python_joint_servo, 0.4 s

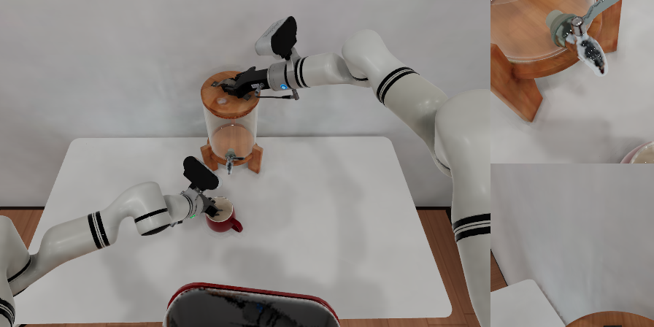R joints 83 79 -166 -28 -5 -46 108, 605 -17 351, 47 71 -53, 83 -56 -1, 20. L joints -51 -96 142 86 -39 -55 -29, 412 62 88, 41 -24 -88, -70 -70 -14, 7. Camera 92 -3 817, 52 -6 -85, -9 -100 1
right.servo_j([1.451, 1.387, -2.895, -0.482, -0.086, -0.800, 1.882])
right.gripper.move(0.020)
left.servo_j([-0.886, -1.668, 2.486, 1.501, -0.676, -0.956, -0.498])
left.gripper.move(0.007)

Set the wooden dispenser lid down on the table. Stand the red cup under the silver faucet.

right.servo_j([1.473, 1.349, -2.851, -0.499, -0.158, -0.816, 1.942])
right.gripper.move(0.000)
left.servo_j([-0.909, -1.629, 2.458, 1.563, -0.701, -1.002, -0.513])
left.gripper.move(0.000)
